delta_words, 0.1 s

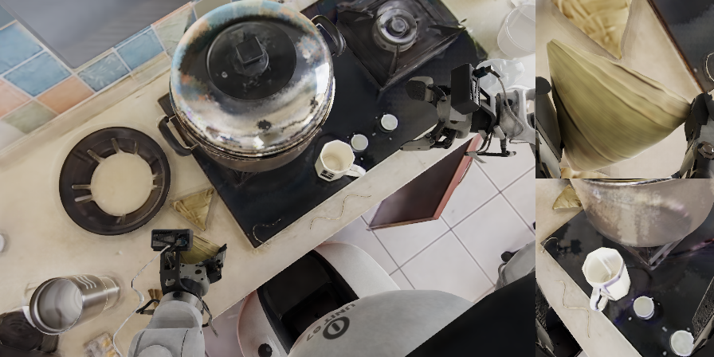R 244 632 240, -93 34 13, 18 13 97, 120. L -145 772 1, 2 76 65, 100 -5 3, 97. Camera 870, 0 98 19, 100 0 0

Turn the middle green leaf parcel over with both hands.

R left 14 down 7 near 20 tipnear 2 ccw 4 L up 12 near 7 tipaway 4 cw 3 close 10
